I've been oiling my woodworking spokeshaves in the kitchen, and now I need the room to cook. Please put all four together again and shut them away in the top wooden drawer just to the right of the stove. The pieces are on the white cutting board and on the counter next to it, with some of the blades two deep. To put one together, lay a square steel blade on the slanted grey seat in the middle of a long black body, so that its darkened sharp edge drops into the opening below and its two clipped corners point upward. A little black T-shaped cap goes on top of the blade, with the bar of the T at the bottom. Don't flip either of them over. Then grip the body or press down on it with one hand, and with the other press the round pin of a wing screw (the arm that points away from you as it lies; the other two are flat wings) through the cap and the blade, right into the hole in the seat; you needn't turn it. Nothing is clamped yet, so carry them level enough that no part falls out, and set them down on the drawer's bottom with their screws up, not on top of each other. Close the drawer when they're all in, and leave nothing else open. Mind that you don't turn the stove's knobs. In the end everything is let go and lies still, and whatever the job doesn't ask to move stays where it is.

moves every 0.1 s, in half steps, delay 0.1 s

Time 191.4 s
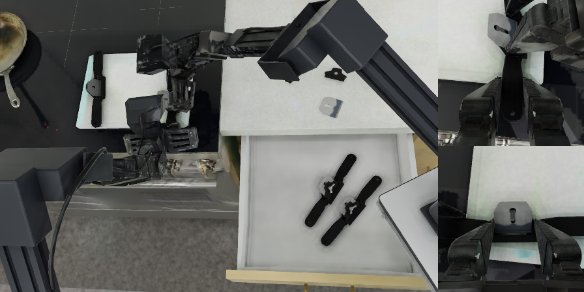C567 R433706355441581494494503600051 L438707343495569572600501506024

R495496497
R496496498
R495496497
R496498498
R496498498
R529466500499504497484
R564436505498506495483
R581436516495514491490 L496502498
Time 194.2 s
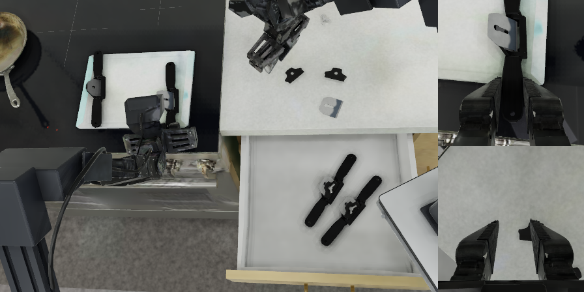C567 R497703371484598507571507570036 L438707343495569572600501506024

R523504502502510492500
R507510499502504496500
R497518492501502498500
R499522488
R495520487499500497500
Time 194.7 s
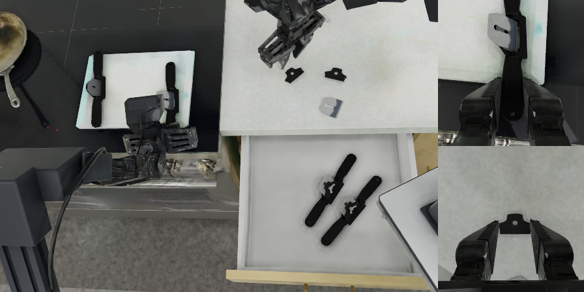C567 R502706374487599509577504564036 L438707343495569572600501506024

R494516489
R492516488499500497500
R492514490
R493514490499500497500
R491510491
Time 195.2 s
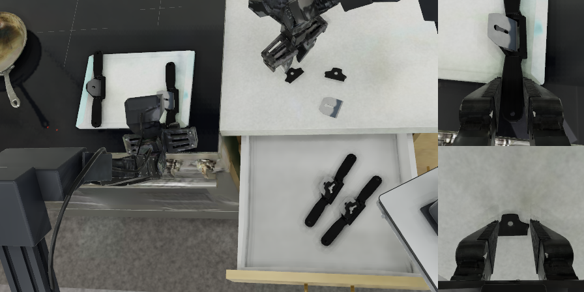C567 R504710374489599509579503562036 L438707343495569572600501506024

R486504491
R484500492
R482496492
R482496492
R482496492
R484496492
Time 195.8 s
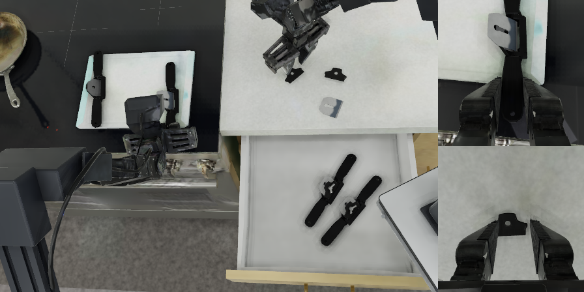C567 R505710373490599509579503561036 L438707343495569572600501506024

R485496493
R488496497
R494496499
R497496503
R497496503
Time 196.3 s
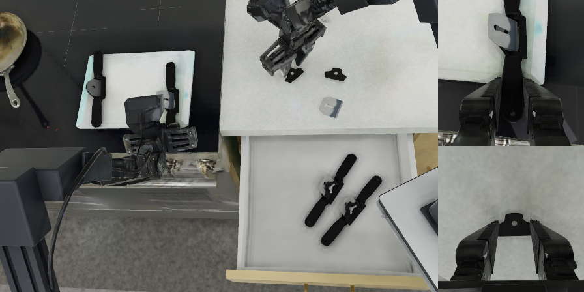C567 R503710373490599509578503562036 L438707343495569572600501506024

R497496503
R497496503
R498496504
R498496504
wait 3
R499508502500498500500
R498514504501494498500
R499520502
R502526496
R503524493
R503518495
R503514495498498499480
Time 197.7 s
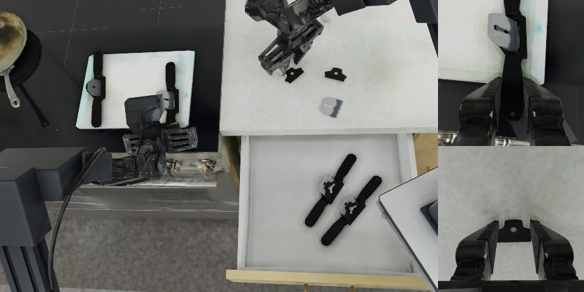C567 R502711374490599510577502563036 L438707343495569572600501506024

R503514495498498499480
R503514495498498499488
R503514493
R503510495
R502506496
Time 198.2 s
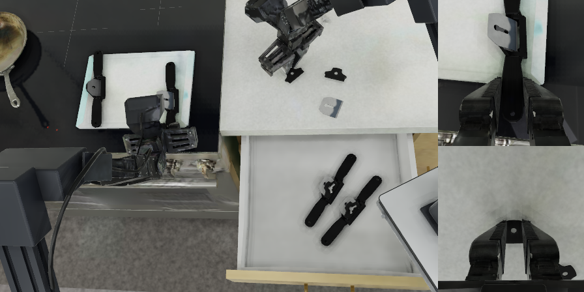C567 R502712374490599509577502564017 L438707343495569572600501506024

R503508495
R502506496
R503508495
R503482495
R502456496
R502458496
R500468500
R503482497
R501484498
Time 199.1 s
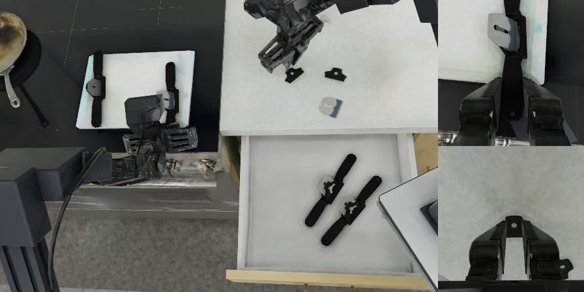C567 R503709373490599508577502564017 L438707343495569572600501506024

R501486498
R501484498
R501488498
R500492500
hold
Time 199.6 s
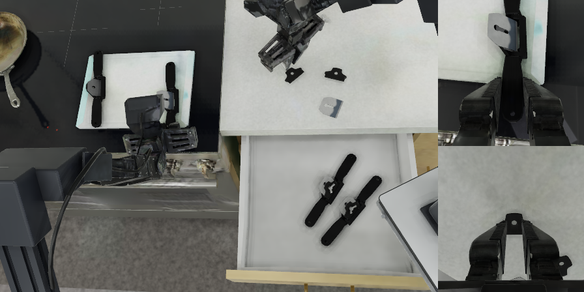C567 R503707373490599509577502564017 L438707343495569572600501506024

hold
hold
hold
R500510500500500500519
R500520500500498500519
R501522498500498500511
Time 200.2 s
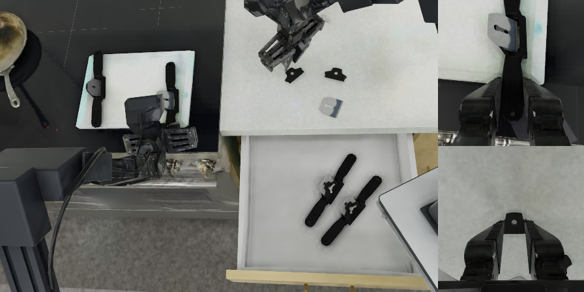C567 R502707373490599509577502564033 L438707343495569572600501506024

R502526496
R503530495
R503534495
R502528496
R501526498
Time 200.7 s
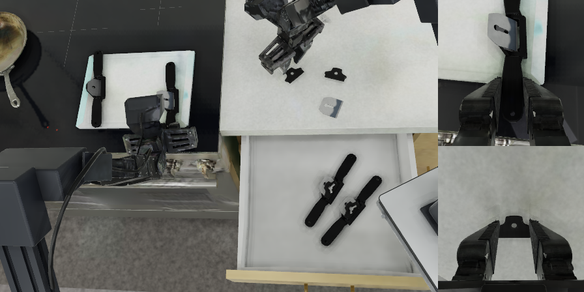C567 R503710373490599509576502565034 L438707343495569572600501506024

R501528498
R500526500
R500520500
R499514502
R499514502
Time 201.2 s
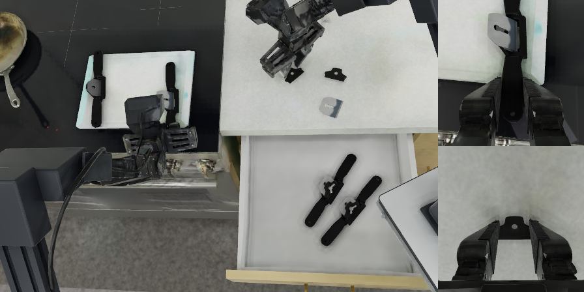C567 R503712372490599509576502565034 L438707343495569572600501506024

R499514502
R499514502
R498508504
R500508500
R501506498
R501508498
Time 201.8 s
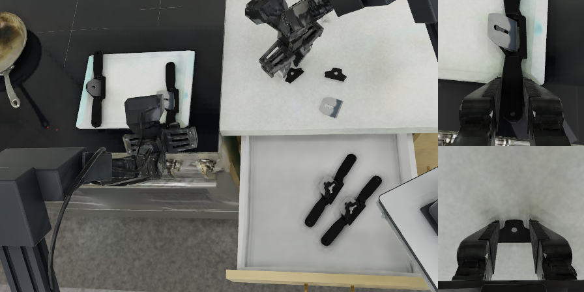C567 R502713373489599509576502565034 L438707343495569572600501506024

R501508498
R502508496
R502508496
R502508496
R502508496
R503508497
R502508496
R502508496
R502508496498500499481
R503508497498500499481
R506508496498500499488
R507506499499500497495
R510506498499500497495
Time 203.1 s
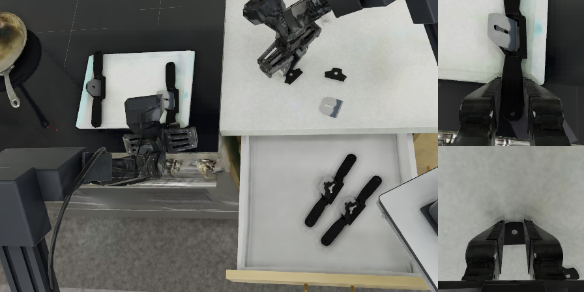C567 R501713373489599509575502566022 L438707343495569572600501506024

R509506500498500499495
R507506499498502499504
R510508498
R510482498
R509456500
R509460500
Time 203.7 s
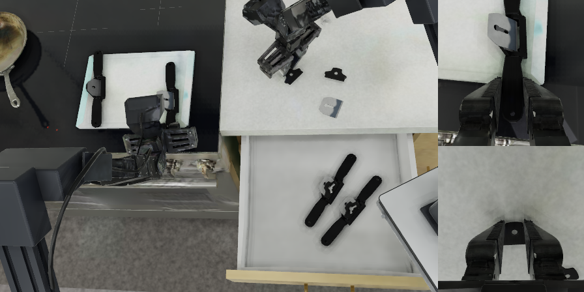C567 R502712372490599508575503566022 L438707343495569572600501506024

R506468505
R508482502
R508484502
R507484503
R505488504
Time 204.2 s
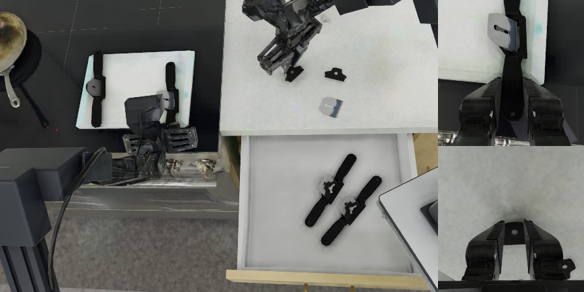C567 R502708372490599508575502566022 L438707343495569572600501506024

R505494503
hold
hold
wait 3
R473490492500488509500
R447478486500476520500
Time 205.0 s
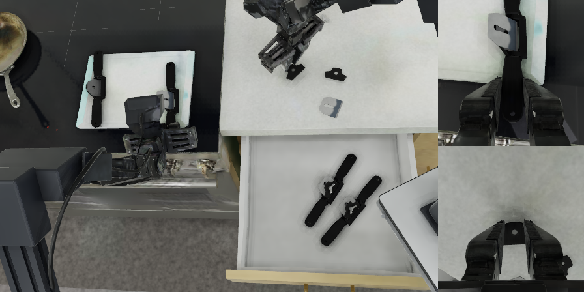C567 R502707372489599508575503567022 L438707343495569572600501506024

R426468483501470527500
R418466482502470529500
R413468477504470529500
R412470477504472529500
R412472477506472529500
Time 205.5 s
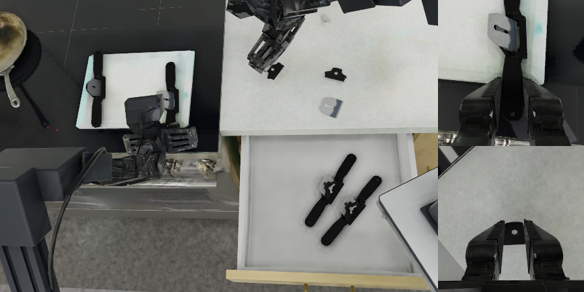C567 R487700369468595505555515582022 L438707343495569572600501506024

R411470478508472530500
R410472480511472529500
R409472482513472528500
R405474482515472529500
R404476484519474531500
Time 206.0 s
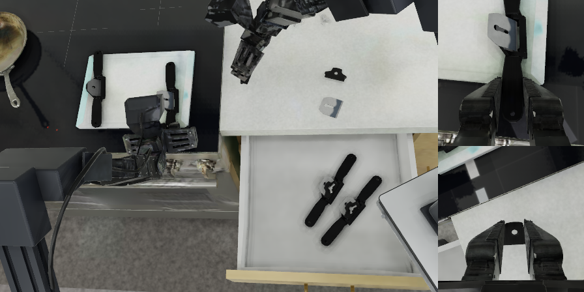C567 R471695364449586502531516594022 L438707343495569572600501506024

R405484482520476529500
R405494480519476526500
R403500477519476524500
R402502474521478525500
R404504475522480524500
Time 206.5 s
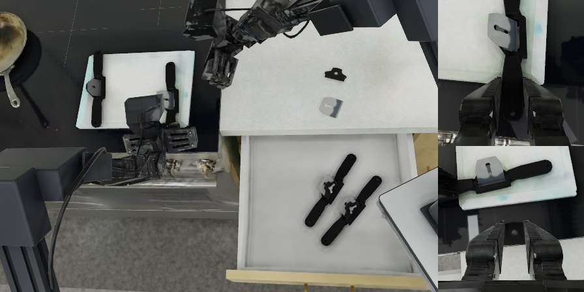C567 R453691361432573505509502600022 L438707343495569572600501506024

R414508476521484521500
R431508481515488516500
R446516484508494510500
R457524484506496507500
R463528485504496506500
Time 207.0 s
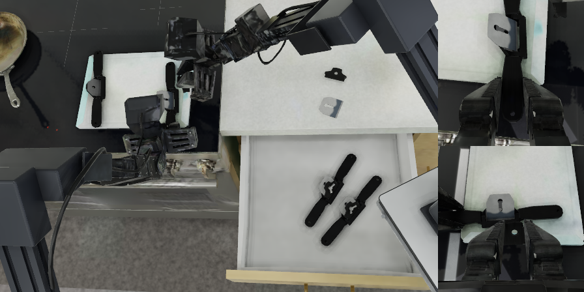C567 R441693359425566508501490599022 L438707343495569572600501506024

R466524484502496505500
R470522484
R474520486501496503500
R474520484
R473518483503496503500
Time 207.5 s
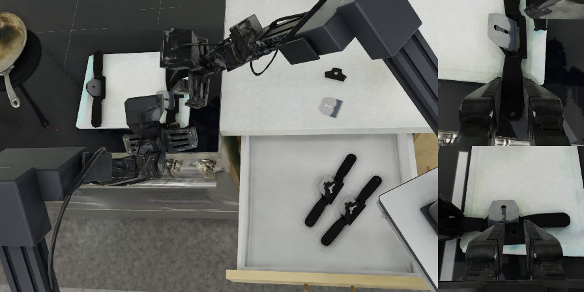C567 R438696357424564508501489599022 L438707343495569572600501506024

R474516486503496503500
R475514486
R481510489
R486508491
R487506490
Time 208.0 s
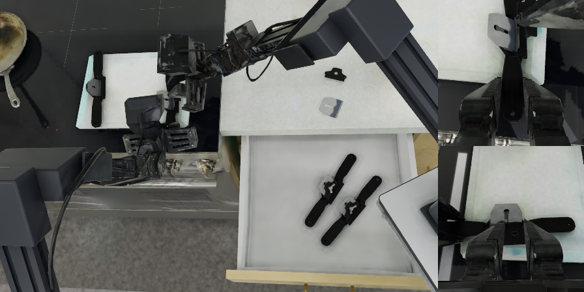C567 R436698357423564508500487599022 L438707343495569572600501506024

R487506490
R486506491
R489506490
R492502494
R498502495
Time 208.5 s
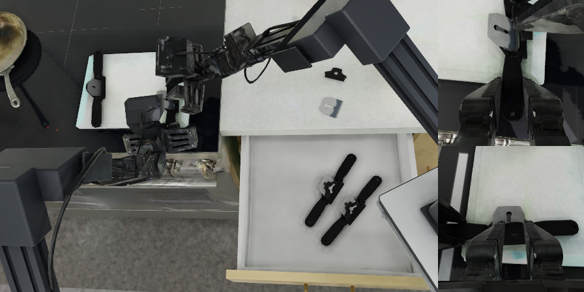C567 R434699356423563508499487599022 L438707343495569572600501506024

hold
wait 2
R490504498500498500500
R478504499500496500500
R471504495
R468502494502494501500
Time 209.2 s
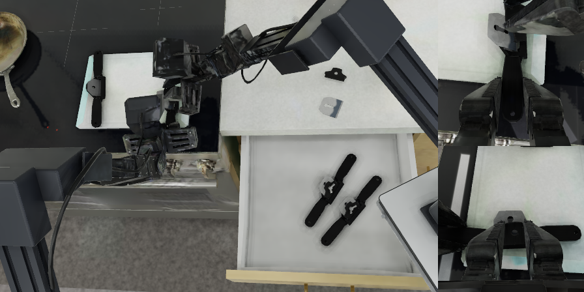C567 R431699355422563506498487599022 L438707343495569572600501506024

R478502496
R490506498
R499508502
R502510501
R504510502
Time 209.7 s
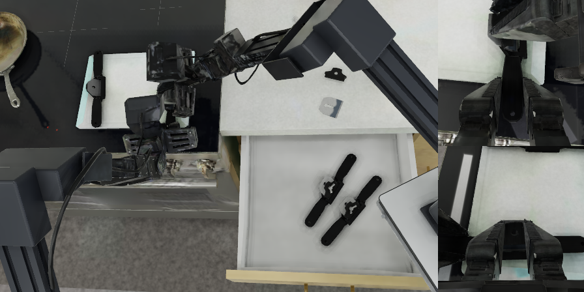C567 R429701354422563505496487599022 L438707343495569572600501506024

R501506503
R501504503
R502502501496500498500
R503504497495500497500
R503502497492502498500
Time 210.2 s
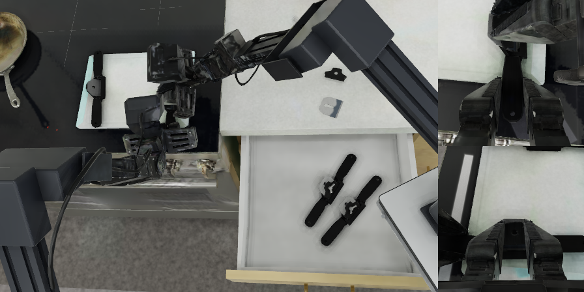C567 R429702354422563504495488599022 L437707343495569572600501506024

R503504495492500498500
R501504498487500499500
R503504503483500499500
R501504503481500498500
R501506503481498498500
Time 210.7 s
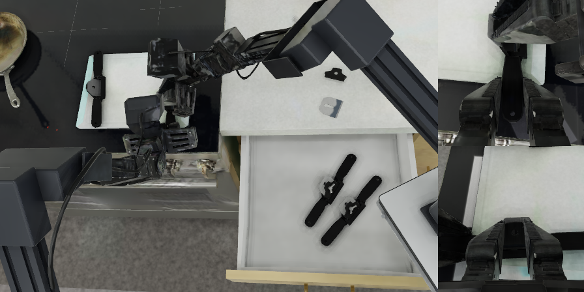C567 R429702354423563498497499600022 L437707343495569572600501506024

R501502503491498500500
R501500503
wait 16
R501502503
R501502503
R502502505
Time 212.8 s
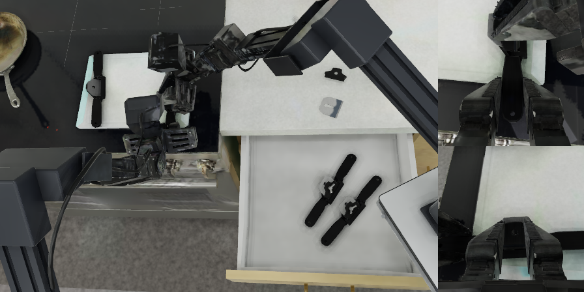C567 R429702354423563494495503600022 L437707343495569572600501506024

R501502503
R503502503501500498514
R503502503501500498514
R501500503500502500510
hold
